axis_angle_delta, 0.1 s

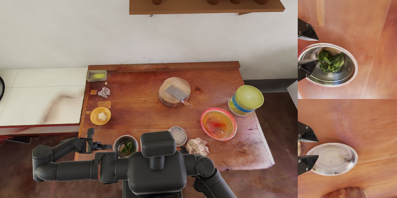R 187 -240 81, 72 12 -68, 69 -19 70, 28. L 208 326 128, 11 -57 -81, 0 -82 57, 42. Camera -106 47 1472, 47 -3 -88, -4 -100 1

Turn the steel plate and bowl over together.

right position: -0.1 0.2 -0.9; rotation: -0.80 -0.07 0.60 5.0; gripper: 2.7
left position: -0.2 0.0 -0.7; rotation: -0.67 0.72 0.19 2.1; gripper: 4.1
